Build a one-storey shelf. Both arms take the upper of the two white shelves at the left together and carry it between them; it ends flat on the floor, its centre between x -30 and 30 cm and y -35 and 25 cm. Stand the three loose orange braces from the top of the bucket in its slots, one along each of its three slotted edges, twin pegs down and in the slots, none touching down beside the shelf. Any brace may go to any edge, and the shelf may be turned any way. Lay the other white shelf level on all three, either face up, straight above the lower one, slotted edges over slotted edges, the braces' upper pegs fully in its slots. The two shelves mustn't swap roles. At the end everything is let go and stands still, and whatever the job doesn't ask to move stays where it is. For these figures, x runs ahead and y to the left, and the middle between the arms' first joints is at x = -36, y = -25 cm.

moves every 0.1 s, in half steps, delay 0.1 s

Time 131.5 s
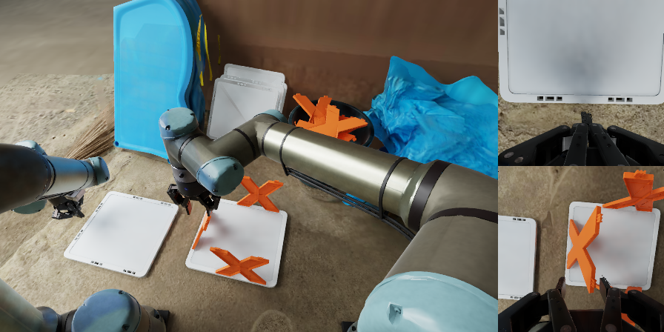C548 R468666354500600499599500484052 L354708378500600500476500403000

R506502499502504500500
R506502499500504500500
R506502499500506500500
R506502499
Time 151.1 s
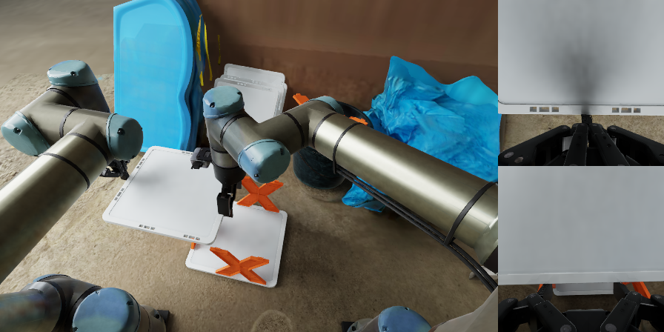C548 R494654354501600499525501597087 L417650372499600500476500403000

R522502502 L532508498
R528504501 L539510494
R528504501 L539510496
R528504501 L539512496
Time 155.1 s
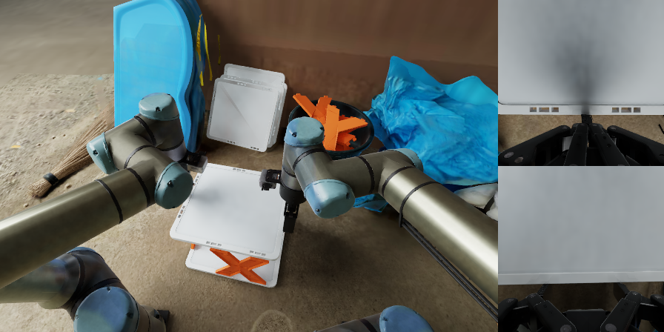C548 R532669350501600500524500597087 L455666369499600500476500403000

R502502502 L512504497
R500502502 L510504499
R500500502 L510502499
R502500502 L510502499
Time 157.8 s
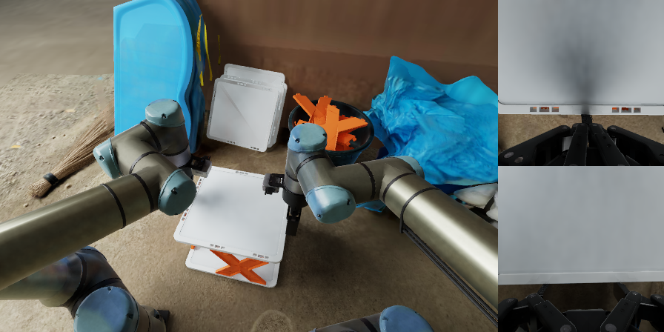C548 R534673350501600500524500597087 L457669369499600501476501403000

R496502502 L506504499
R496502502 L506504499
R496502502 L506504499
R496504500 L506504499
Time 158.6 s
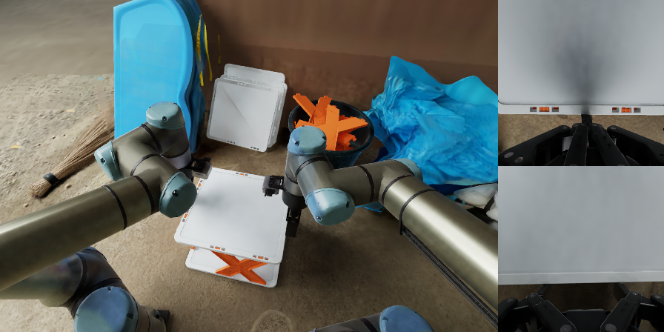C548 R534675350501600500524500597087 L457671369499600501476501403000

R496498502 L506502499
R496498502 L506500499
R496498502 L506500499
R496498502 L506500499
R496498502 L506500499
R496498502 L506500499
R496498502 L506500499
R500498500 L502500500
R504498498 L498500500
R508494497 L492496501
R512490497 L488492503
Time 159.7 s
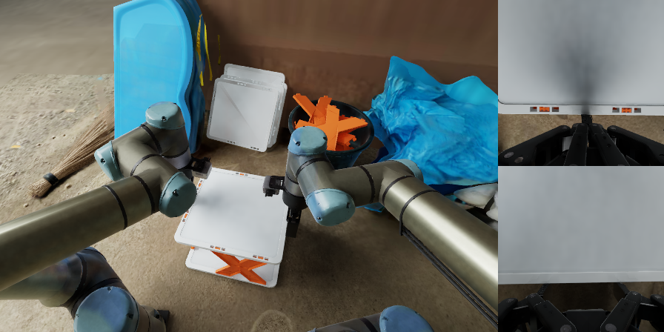C548 R534675350500600500524500597087 L456671369499600501476501403000

R519472496 L481472504498500500540
R523456495 L479454506500500500540
R527426495 L475426507500500498540
R527410495 L475412507500500500540
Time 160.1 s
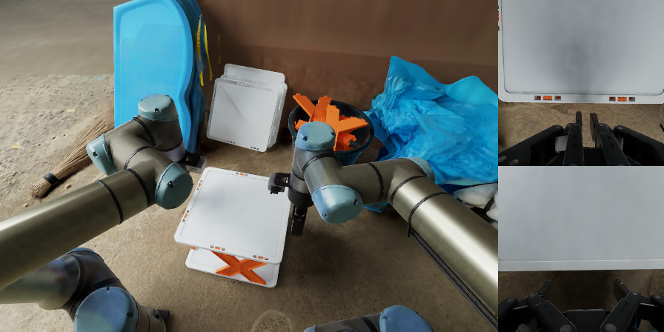C548 R538668349500600500524500597087 L453664369499600501477500403028

R525402497 L477406505500500500540
R521408496 L481412504500502500540
R512444499 L490446503500502500534
R506474501 L496476502500500500520
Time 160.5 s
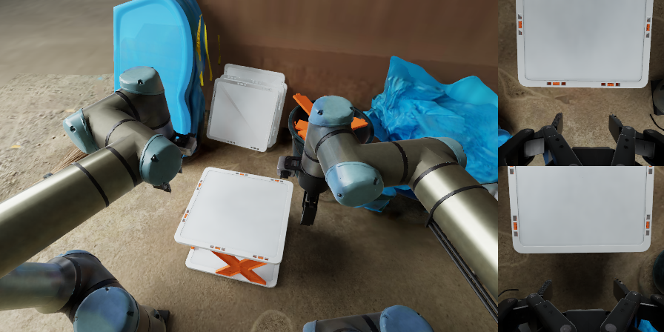C548 R541652348500600500524500597087 L449648371500600501476501403080

L500500500500500500507
hold
hold
hold
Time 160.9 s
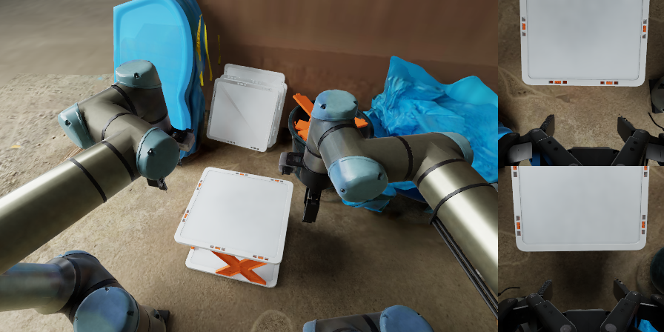C548 R541652348500600500524500597087 L449648370500600501476501403087

hold
hold
hold
hold
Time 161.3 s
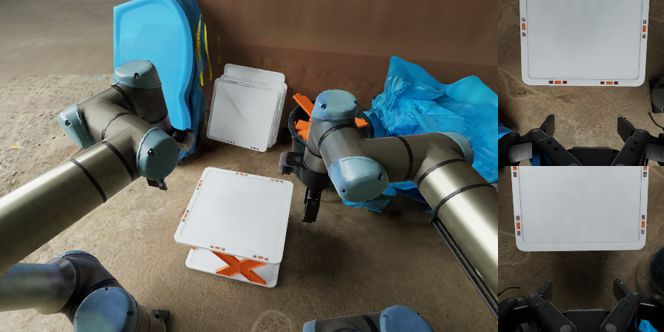C548 R542652348500600500524500597087 L449648370500600501476501403087

hold
hold
hold
hold
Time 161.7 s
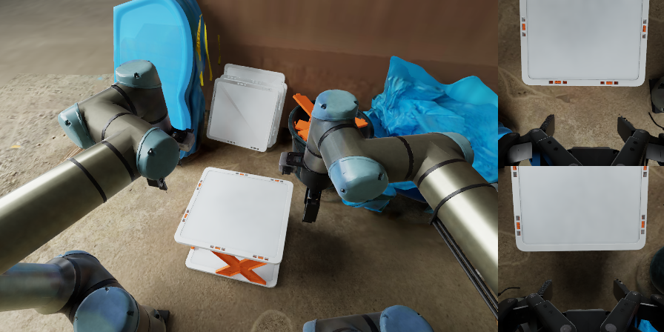C548 R542652348500600500524500597087 L449648370500600501476501403087

hold
hold
hold
hold
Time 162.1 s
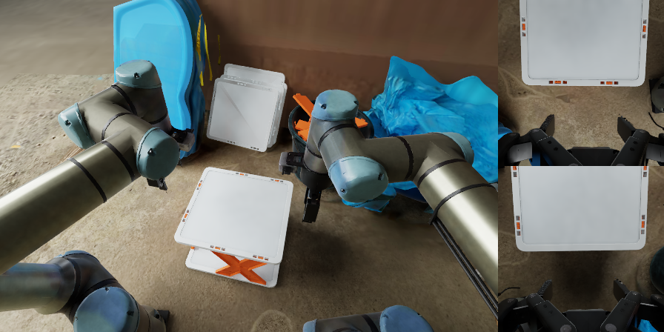C548 R542652348500600500524500597087 L449648370500600501476501403087

done
